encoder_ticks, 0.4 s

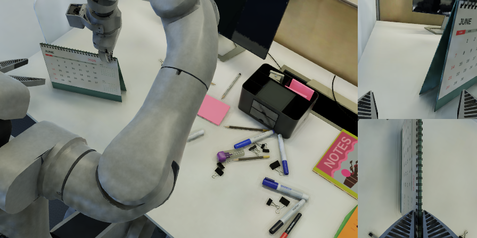R joints 38 3 -112 -85 67 -52 31, 467 182 189, 14 20 -97, 95 26 19, 9. L joints 127 49 -27 -94 -52 -8 -38, 384 438 68, 81 -40 -43, -38 -92 14, 120. Camera -159 -395 1074, 50 27 -82, 48 -88 1
2485,2088,779,1085,2812,1454,2397,9,3495,2603,1741,983,1461,1960,1615,120

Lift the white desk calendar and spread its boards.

2483,2089,781,1086,2816,1454,2402,5,3485,2621,1744,999,1468,1956,1598,75
